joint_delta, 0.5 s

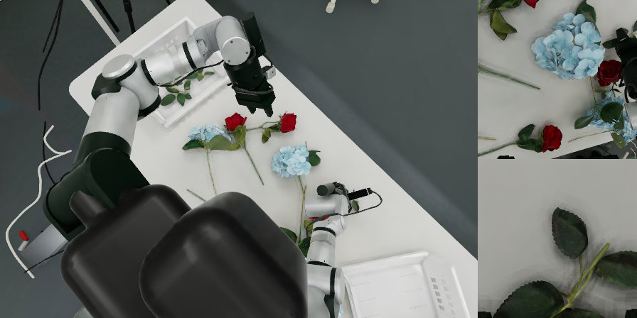R joints -52 -16 35 -37 5 44 -13, 474 -230 17, 49 -26 -83, -45 -89 1, 82. L joints -54 56 -21 -85 91 87 44, 401 183 301, -3 -54 -84, 32 -80 50, 50. Camera 153 20 1056, 13 13 -98, 72 -69 0

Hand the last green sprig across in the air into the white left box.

R496501498509491490495501 L500500500500500500500499
